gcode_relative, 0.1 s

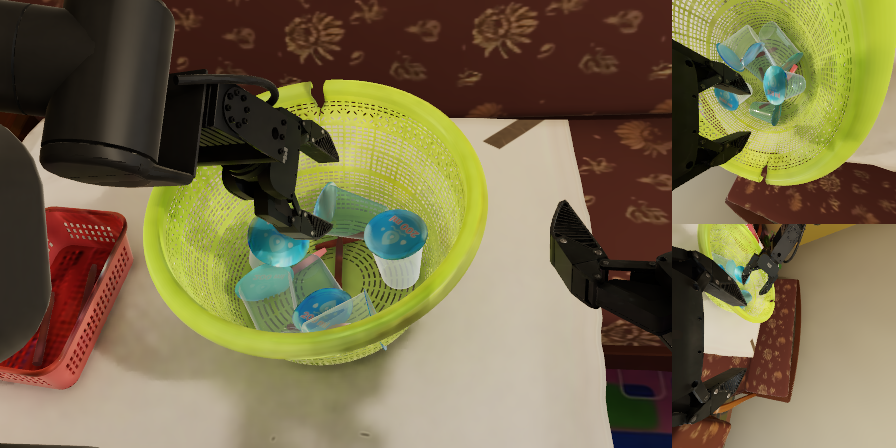R 370 -334 285, 93 25 -28, 26 -96 1, 108. L 502 -61 126, 41 -29 -86, 89 -6 45, 72. Camera 3 -193 698, 61 16 -77, 10 -99 -12

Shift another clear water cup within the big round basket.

T2 G91 G1 X-0.2 Y-0.1 Z-1.5 A0.1 B0.0 C-0.2 S72.7
